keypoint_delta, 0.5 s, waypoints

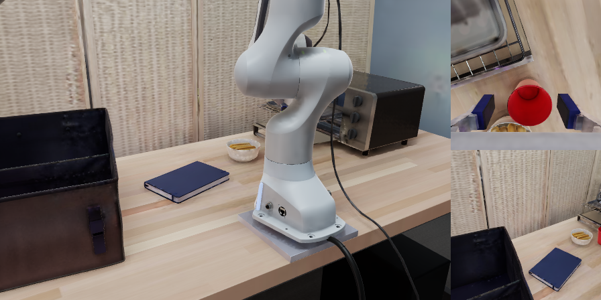R 206 403 1333, 9 100 1, 20 -1 -98, 75. Camera 549, 0 36 93, 100 0 0

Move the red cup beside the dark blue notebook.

R495536468480501500480502491
